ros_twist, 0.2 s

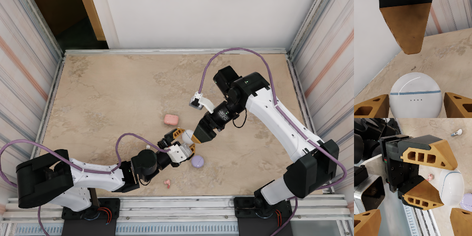R 177 -68 249, -29 68 -68, 72 -31 -62, 64. L 191 -35 187, 67 -74 -8, -68 -57 -46, 49. Camera -167 -7 962, 49 0 -87, -1 -100 -1

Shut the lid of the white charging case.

right_twist: {linear: {x: 0.000, y: 0.000, z: 0.000}, angular: {x: 0.00, y: 0.00, z: 0.00}}
right_gripper: {position: 0.064}
left_twist: {linear: {x: 0.000, y: 0.000, z: 0.000}, angular: {x: 0.00, y: 0.00, z: 0.00}}
left_gripper: {position: 0.006}
